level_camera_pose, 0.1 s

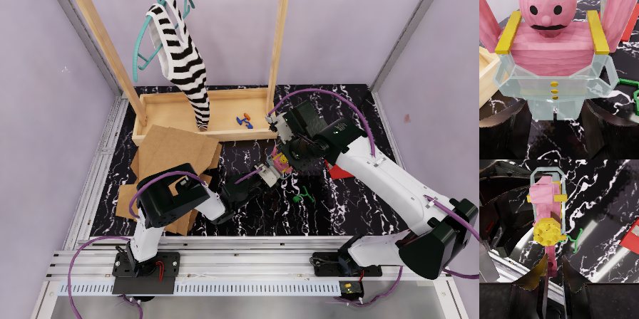R 144 654 362, -24 89 38, 79 -5 61, 15. L 107 764 409, 77 4 64, 61 26 -75, 54. Camera 853, -1 86 51, 100 2 0
R536663341476589538579495561015 L527691352577504564561526425054

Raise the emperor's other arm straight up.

R534662343488596525581495559009 L529691350580503560557527422014
